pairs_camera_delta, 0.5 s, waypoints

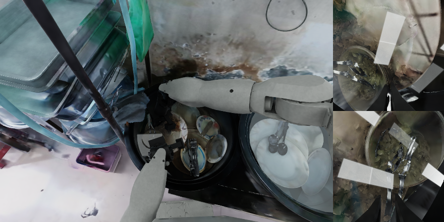R -55 68 806, -29 73 62, -82 15 -56, 17. L -36 170 751, -9 12 99, 31 95 -9, 4. Base. Head -3 60. Camera 1508, 0 -49 -87

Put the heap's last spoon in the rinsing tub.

R: position x=-5 y=+9 z=+7 rotation rx=+0.0 ry=-0.1 rz=+0.0 grip=-1 | L: position x=+0 y=+0 z=+0 rotation rx=+0.1 ry=+0.0 rz=+0.0 grip=-2 | base forward=+0 left=+0 turn_left=+0.0
